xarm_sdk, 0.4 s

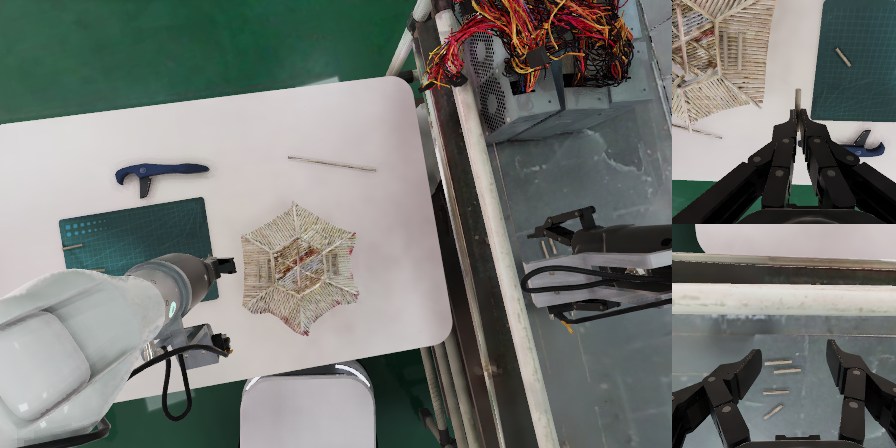R 448 -330 314, 2 4 -100, 97 24 3, 53. L 438 157 213, 11 2 -99, -19 98 0, 3. Camera 452 1 865, 7 -7 -100, -1 -100 7
right.set_servo_cartesian([447.7, -329.9, 314.4, 178.5, -1.8, 104.0])
right.set_gripper_position(468)
left.set_servo_cartesian([437.5, 157.1, 212.9, -179.8, 6.2, -169.0])
left.set_gripper_position(30)

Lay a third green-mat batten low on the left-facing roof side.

right.set_servo_cartesian([449.5, -376.0, 288.2, 179.0, 0.7, 105.2])
right.set_gripper_position(476)
left.set_servo_cartesian([426.9, 132.4, 193.3, -180.1, 6.3, -174.1])
left.set_gripper_position(8)
